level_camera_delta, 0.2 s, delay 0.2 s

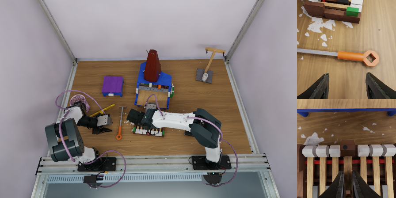R 0 898 378, 5 87 49, 99 1 -13, 9. L -223 902 336, 71 70 5, 7 0 -100, 44. Camera 968, -1 87 50, 100 1 0

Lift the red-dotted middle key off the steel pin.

R502500499500499500491 L500500500500500500501
